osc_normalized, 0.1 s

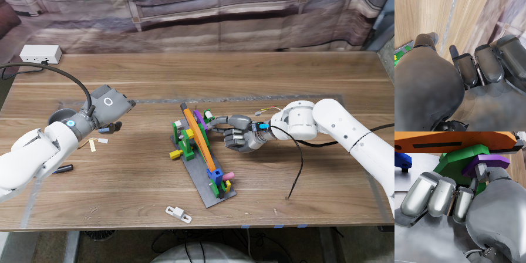R 587 -34 111, 20 98 -7, 4 6 100, 16, tips -39 -149 234, -38 -176 234, -14 -141 137, 7 -140 130, 21 -146 122. L 564 224 192, 49 17 -85, 82 -43 39, 27, tips -59 152 219, -59 188 219, -25 149 131, -6 151 126, 10 156 118. Camera 37 28 877, 57 -1 -82, -3 -100 0

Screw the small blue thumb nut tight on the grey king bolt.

[0.000, 0.000, 0.000, 0.000, 0.000, 0.000, 1.00, 0.000, 0.000, 0.000, 0.000, 0.000, 0.000, 0.000, 0.000, 0.000, 0.000, 0.000, 0.000, 0.000, 0.000, 0.000, 0.011, 0.086, -0.017, 0.013, -0.060, 0.056, 0.46, 0.000, 0.000, 0.000, 0.000, 0.000, 0.000, 0.000, 0.000, 0.000, 0.000, 0.000, 0.000, 0.000, 0.000, 0.000]
